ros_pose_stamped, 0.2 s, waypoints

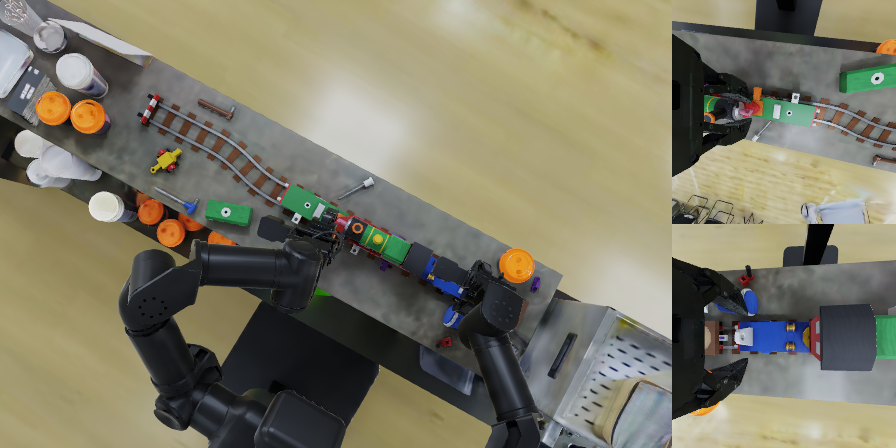R 513 -214 70, 0 0 -100, 100 7 0, 81. L 465 167 138, 33 2 -94, 92 22 32, 32. Camera 389 102 1438, 6 4 -100, 52 -85 0
right_pose: {position: {x: 0.5130, y: -0.2142, z: 0.0704}, orientation: {x: -0.682, y: -0.732, z: 0.003, w: 0.000}}
right_gripper: {position: 0.0812}
left_pose: {position: {x: 0.4651, y: 0.1665, z: 0.1377}, orientation: {x: 0.613, y: 0.772, z: 0.111, w: 0.125}}
left_gripper: {position: 0.0316}

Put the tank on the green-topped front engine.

right_pose: {position: {x: 0.5131, y: -0.2143, z: 0.0704}, orientation: {x: -0.681, y: -0.732, z: 0.003, w: 0.000}}
right_gripper: {position: 0.0819}
left_pose: {position: {x: 0.4617, y: 0.1787, z: 0.1374}, orientation: {x: 0.556, y: 0.813, z: 0.099, w: 0.144}}
left_gripper: {position: 0.0322}
